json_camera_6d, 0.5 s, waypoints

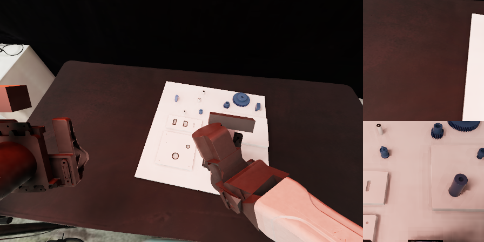R 101 99 507, 14 -24 96, 98 16 -11, 29. L -216 70 325, -2 -28 96, 100 -1 2, 73. Camera 528, 1 -53 -85
{"right": {"position": [0.101, 0.099, 0.507], "rotation": [0.128, -0.957, -0.260, 0.982, 0.159, -0.106], "gripper": 0.029}, "left": {"position": [-0.216, 0.070, 0.325], "rotation": [-0.004, -0.960, -0.279, 1.000, -0.009, 0.017], "gripper": 0.073}}

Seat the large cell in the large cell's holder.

{"right": {"position": [0.101, 0.105, 0.515], "rotation": [0.120, -0.962, -0.247, 0.981, 0.152, -0.118], "gripper": 0.000}, "left": {"position": [-0.216, 0.070, 0.325], "rotation": [-0.004, -0.961, -0.277, 1.000, -0.009, 0.017], "gripper": 0.073}}
